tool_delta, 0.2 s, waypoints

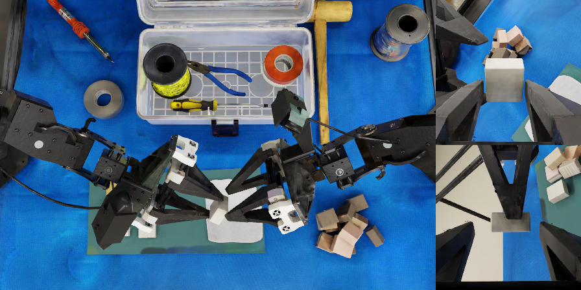R 19 606 42, -89 34 -32, 2 71 71, 52. L -14 618 37, 87 33 -35, -49 62 -61, 29. Camera 785, -1 98 20, 100 1 0

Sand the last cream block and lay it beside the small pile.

R466529496477484471501 L479524501494488470471
